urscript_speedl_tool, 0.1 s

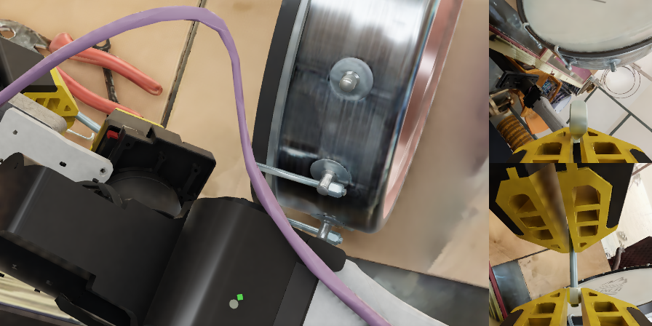R -100 663 270, -23 63 74, 48 -59 65, 9. L -141 663 297, 84 55 5, 42 -71 57, 5. Camera 1035, -2 93 36, 100 2 0

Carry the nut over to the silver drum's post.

speedl(in_tool([-0.007, -0.010, -0.006, -0.56, 0.01, -0.48]), a=5) # right
rq_move(255) # right
speedl(in_tool([0.002, -0.002, 0.003, 0.00, 0.01, -0.02]), a=5) # left
rq_move(255) # left
